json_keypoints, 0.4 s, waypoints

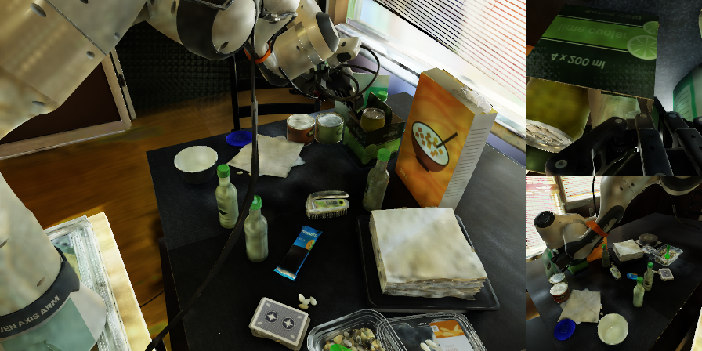R 802 184 123, 44 -31 -84, 24 95 -22, 8. Camera 144 -402 623, 39 66 -65, 85 -53 -3
{"arm": {"points": [749.7, 220.9, 224.2, 798.9, 170.9, 125.9, 805.7, 197.3, 119.8]}}

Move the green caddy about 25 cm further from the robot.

{"arm": {"points": [755.9, 219.9, 201.7, 808.6, 173.0, 103.7, 815.1, 198.5, 98.7]}}
